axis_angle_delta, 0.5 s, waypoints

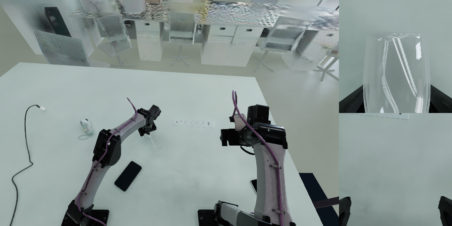R 273 -350 304, 46 2 -89, 2 -100 -1, 90. L 473 76 45, 27 15 -95, 49 -87 0, 55. Camera -63 -58 882, 64 -2 -77, 0 -100 2

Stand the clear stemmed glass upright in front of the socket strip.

left position: -1.0 -4.7 12.7; rotation: -0.15 -0.74 -0.65 33.1; gripper: 1.5
